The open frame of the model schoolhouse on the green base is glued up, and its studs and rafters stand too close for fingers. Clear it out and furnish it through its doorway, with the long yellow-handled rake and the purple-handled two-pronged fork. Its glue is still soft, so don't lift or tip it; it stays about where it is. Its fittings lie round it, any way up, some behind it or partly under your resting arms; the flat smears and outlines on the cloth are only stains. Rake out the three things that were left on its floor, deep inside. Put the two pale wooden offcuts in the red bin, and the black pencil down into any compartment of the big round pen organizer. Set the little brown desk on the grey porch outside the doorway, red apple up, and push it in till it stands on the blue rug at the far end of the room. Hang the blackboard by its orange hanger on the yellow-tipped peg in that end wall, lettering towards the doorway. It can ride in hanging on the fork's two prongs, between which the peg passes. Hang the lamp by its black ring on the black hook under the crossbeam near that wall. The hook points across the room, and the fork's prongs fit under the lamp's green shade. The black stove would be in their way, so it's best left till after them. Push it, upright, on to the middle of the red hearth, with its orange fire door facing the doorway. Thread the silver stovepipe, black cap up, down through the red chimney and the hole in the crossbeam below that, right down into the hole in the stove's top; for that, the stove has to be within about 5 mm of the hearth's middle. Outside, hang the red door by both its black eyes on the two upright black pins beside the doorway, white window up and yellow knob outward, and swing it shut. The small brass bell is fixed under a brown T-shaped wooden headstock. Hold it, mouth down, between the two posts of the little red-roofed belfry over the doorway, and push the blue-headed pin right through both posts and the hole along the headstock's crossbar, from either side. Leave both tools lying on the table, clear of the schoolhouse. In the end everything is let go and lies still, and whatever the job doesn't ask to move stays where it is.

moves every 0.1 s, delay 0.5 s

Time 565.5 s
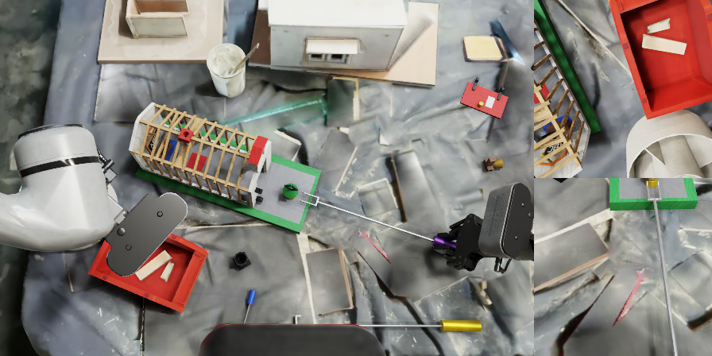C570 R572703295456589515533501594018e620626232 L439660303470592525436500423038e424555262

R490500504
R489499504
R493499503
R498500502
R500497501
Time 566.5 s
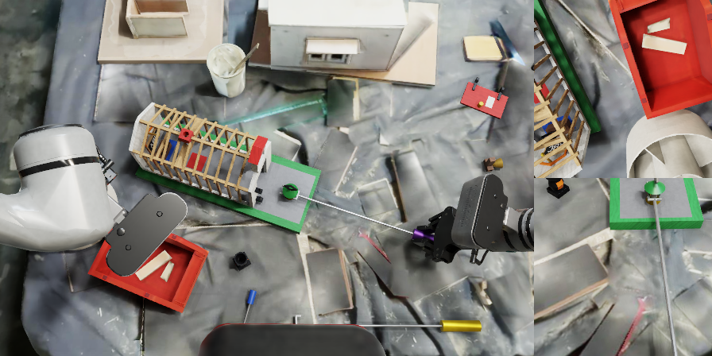C570 R565702297456589515533501594018e619627236 L439660303470592525436500423038e424555262

R489491506
R490492505
R494495503
R499498501
hold
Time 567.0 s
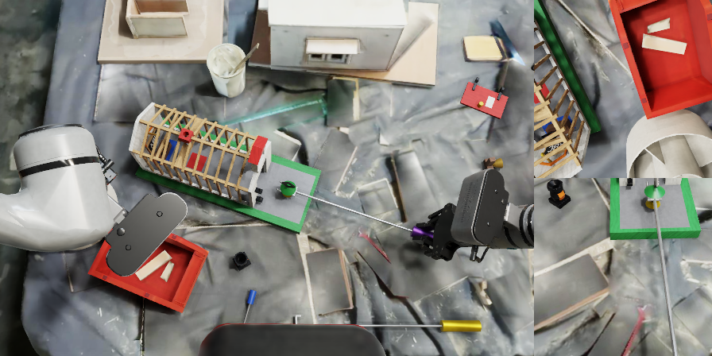C570 R563699298456589515533501594018e620625238 L439660303470592525436500423038e424555262

hold
hold
R492500503
R484500505
R479499507
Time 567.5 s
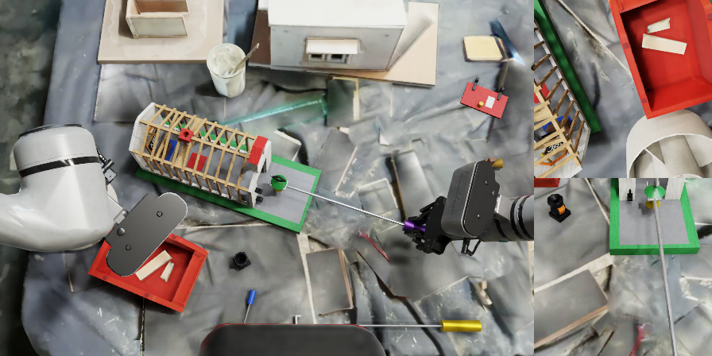C570 R560696300456589515533501594018e619625241 L439660303470592525436500423038e424555262

R479499507
R478498507
R478499507
R476499509
R474498510
R471497511
R469498511
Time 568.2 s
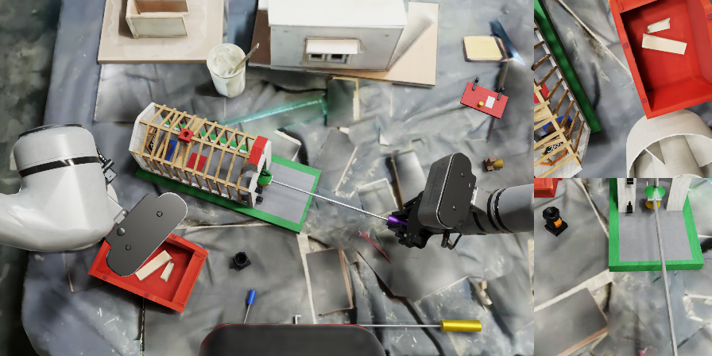C570 R550696303457589514534501594018e616627248 L439660303470592525436500423038e424555262

R468498511
R468498511
R469497511
R470497511
R481498507
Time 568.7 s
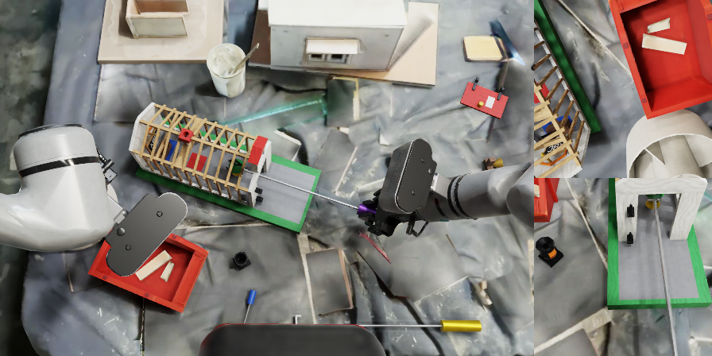C570 R537696308457589515534501594018e609629259 L439660303470592525436500423038e424555262

R483499505
R483500506
R485499504
R488499503
R489500503
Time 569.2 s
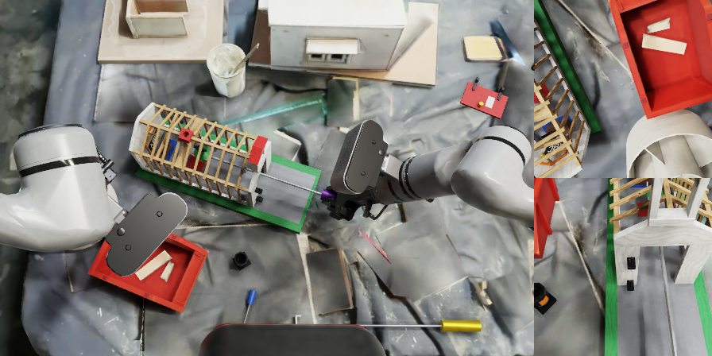C570 R524695313456589515533501594018e601630268 L439660303470592525436500423038e424555262

R489500503
R493500502
R494500502
R493500502
R492500502
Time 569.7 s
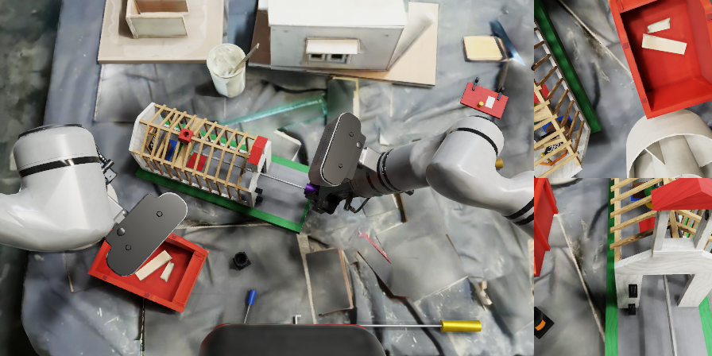C570 R518695315456589515533501594018e596630272 L439660303470592525436500423038e424555262

R492500502
R494500502
R496499501
Re497505499
Re497505499
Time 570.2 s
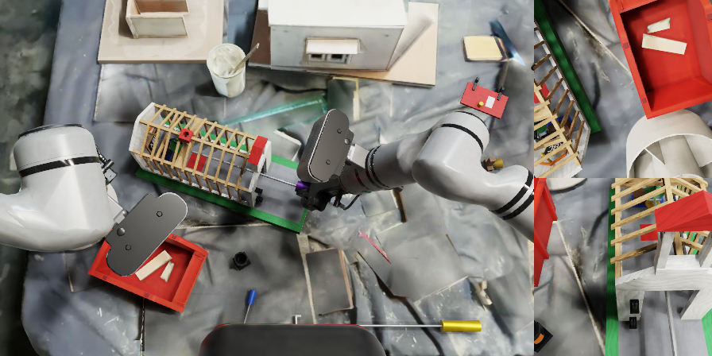C570 R514695316456589515533501594018e593631274 L439660303470592525436500423038e424555262

hold
hold
hold
hold
R500500499
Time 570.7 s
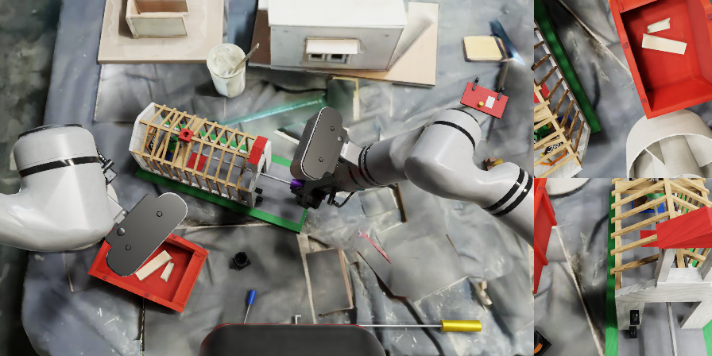C570 R513695317456589515533501594018e592631275 L439660303470592525436500423038e424555262

R499500497
R498500496
R498501495
R499502494
R499502494501499499490
R499503495
R499503496500498500490
R500505498
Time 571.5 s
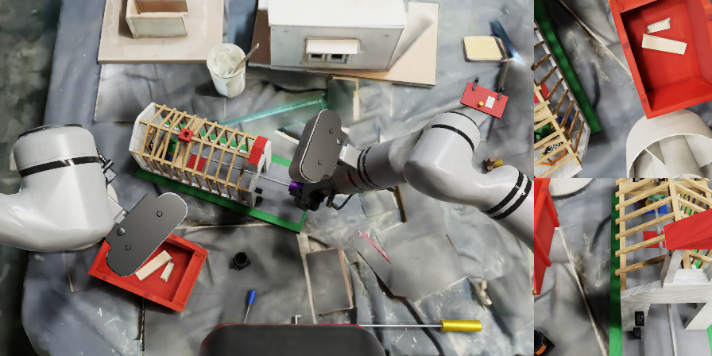C570 R513695315456589515533501594018e591632274 L439660303470592525436500423038e424555262

R500506499
R500506499
R499506499
R500506500
R500506500
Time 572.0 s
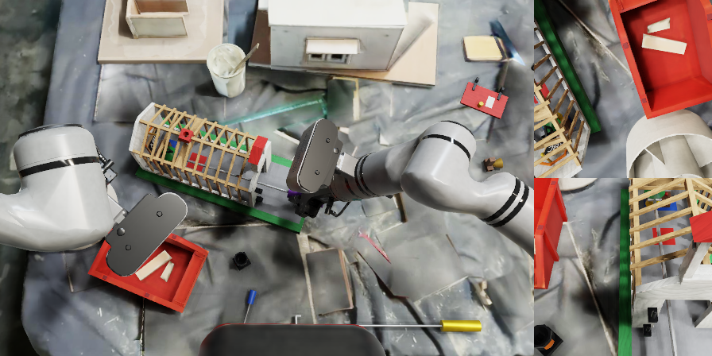C570 R512696313456589515531500595018e592633273 L439660303470592525436500423038e424555262

R500504500
R500502499
hold
hold
R503500499
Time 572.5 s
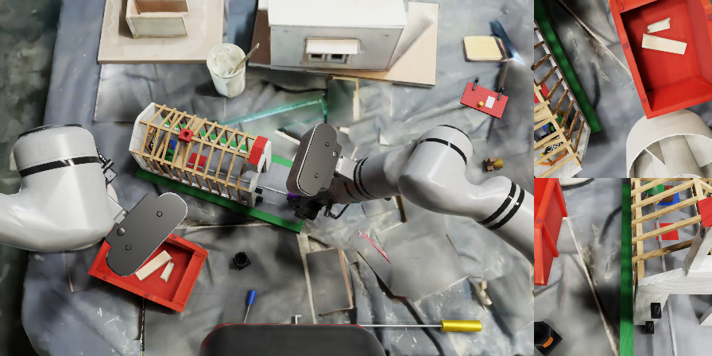C570 R512699313456589515531500595018e592634273 L439660303470592525436500423038e424555262

R505500498
R506500498
R507500498
R508500498
R507500499
R506500499
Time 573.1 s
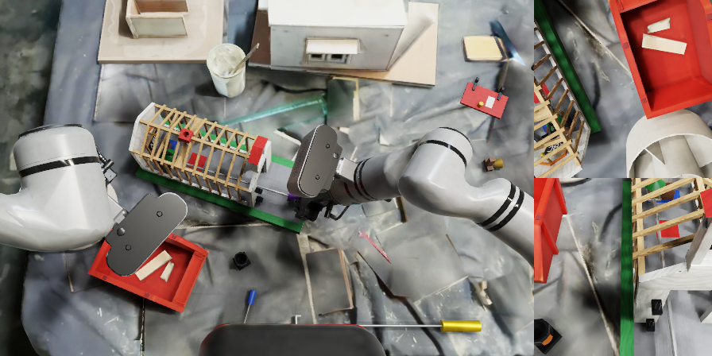C570 R513700313456589514531500595018e592635272 L439660303470592525436500423038e424555262

R507499498
R507499498
R507500498
R508500498
R507500498
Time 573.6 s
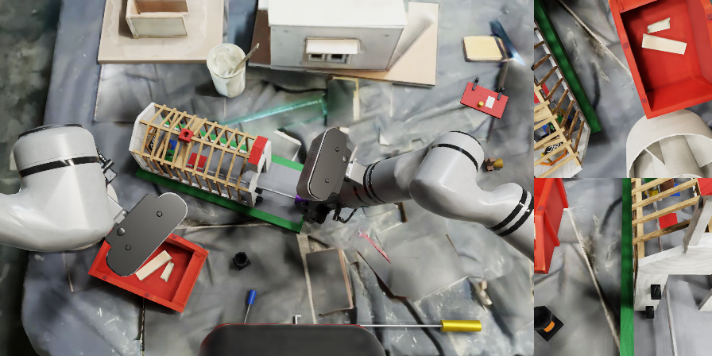C570 R516700312456589514531500595018e595635270 L439660303470592525436500423038e424555262

R507500498
R507499498
R506499499
R503499500
R501500500
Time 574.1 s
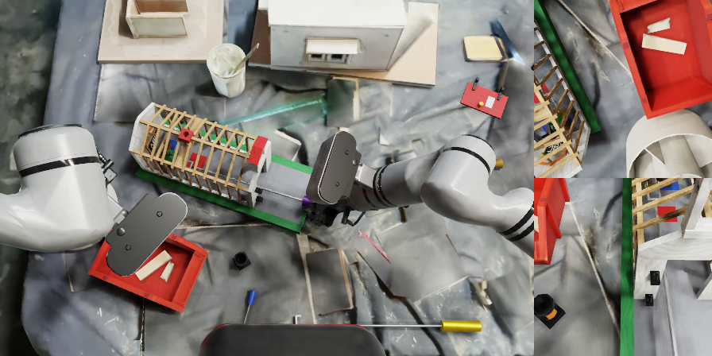C570 R519700311456589514531500595018e597634268 L439660303470592525436500423038e424555262

hold
hold
hold
hold
hold
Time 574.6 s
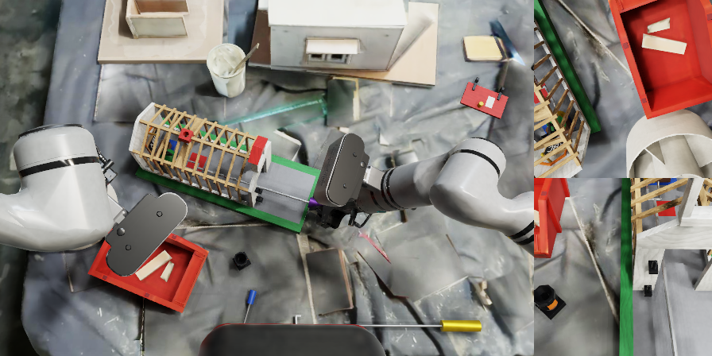C570 R521700310456589514531500595018e600634266 L439660303470592525436500423038e426556263

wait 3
R511499496500501500490 L509504497500497499495
R522498493500502500490 L518508494500494499495
R532499493 L526512492499494499500
R535499493 L529513492499494499500
R530500495 L525511493499496500500
R529500495 L526512492499496500500
R531498494 L530514491499493499500
R532499493 L531514490499494499500
R532499492 L531514490499494499500
R533498490 L532514490499493499500
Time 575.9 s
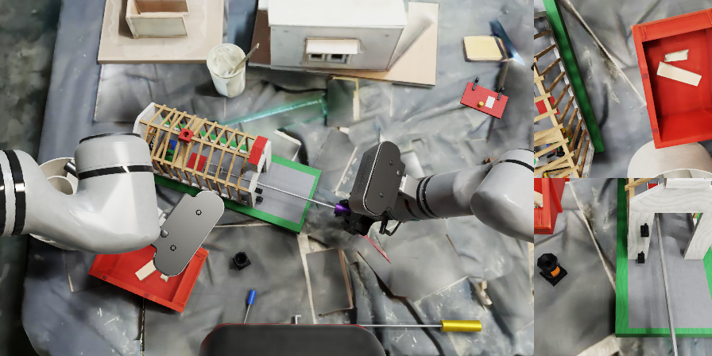C570 R536698307456589515532499595018e609631257 L451666299469593520447501415033e437558269

R532499490 L530514490499494500500
R527499492499504500490 L529514489498494500500
R523499494499507500490 L531515489498493499500
R520498496499507500490 L529514490499493499500
R513498499499508500490 L525512490499495500500
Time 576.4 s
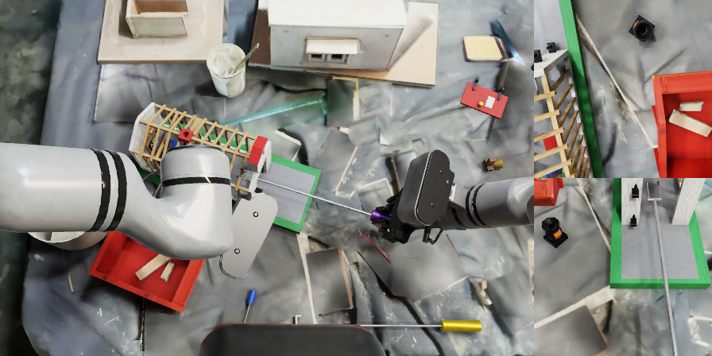C570 R550697303456588515531499595018e615628247 L465672295469594516459502409033e450562274

R506499502500508500490 L520510492499496500500
R503499502500506500490e499505495 L516508493499496500500
R503499502500505499490 L513506494500497500500
R501500501500504500490 L511505495500498500500
R500500501500503500490 L509504496
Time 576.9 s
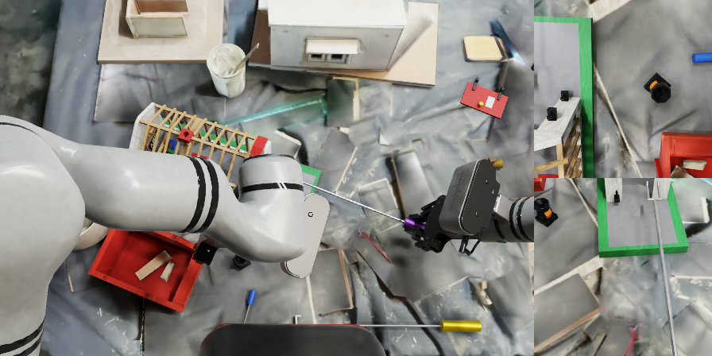C570 R561696301458589520543500590018e619626238 L481680291469595510472501404033e464569276

R501500501500503500490 L508504496499499500500
R500500501500502500490 L506503496499498500500
R502500503500508500490 L503501498
R502498506500512500490
R502498506500512500490
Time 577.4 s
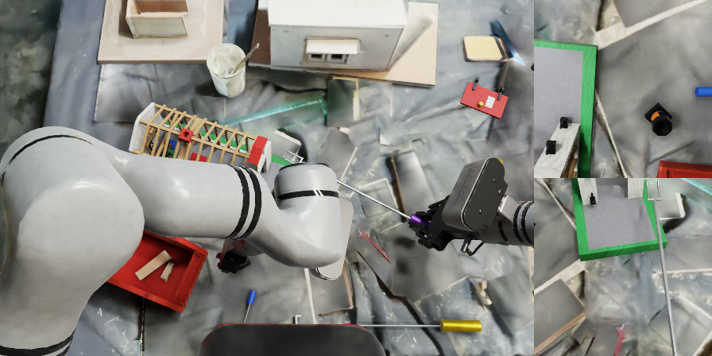C570 R563696302460589523550500587018e620626236 L486682289469595508476501403033e470572276

R501499503500506500490 L501501498
L501501498
hold
hold
hold
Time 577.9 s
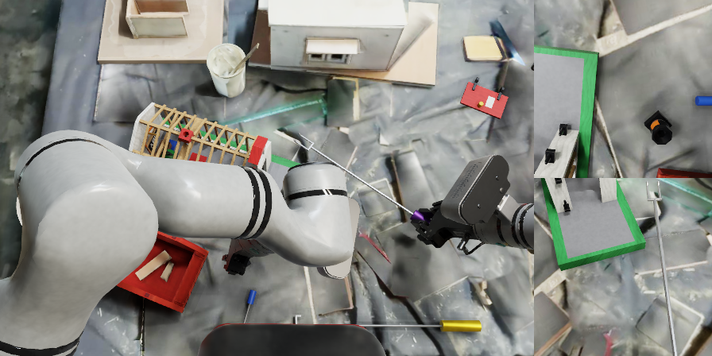C570 R564695304464589529563500578018e620626235 L487683288469595507478500402033e472573276

L503510500
L505520499
L504528498
L504529498500501501500
L503524499
L501520499
L499517500
